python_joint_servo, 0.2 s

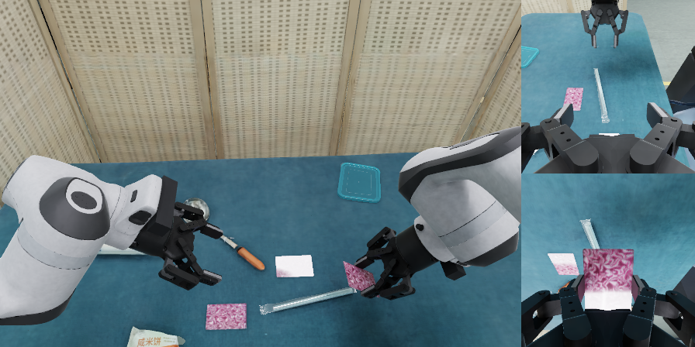R joints -30 6 24 -144 47 131 -3, 430 -189 127, -4 59 -80, -100 -7 -1, 53. L joints 119 30 -121 -156 -40 140 68, 399 94 241, 6 -76 -64, -100 -8 0, 85. Camera 17 1 835, 70 3 -71, 3 -100 -1
right.servo_j([-0.522, 0.103, 0.413, -2.511, 0.826, 2.287, -0.048])
right.gripper.move(0.053)
left.servo_j([2.081, 0.521, -2.112, -2.717, -0.695, 2.449, 1.191])
left.gripper.move(0.085)

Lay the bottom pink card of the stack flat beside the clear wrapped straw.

right.servo_j([-0.490, 0.103, 0.419, -2.542, 0.741, 2.420, 0.029])
right.gripper.move(0.043)
left.servo_j([2.253, 0.554, -2.266, -2.744, -0.521, 2.418, 1.030])
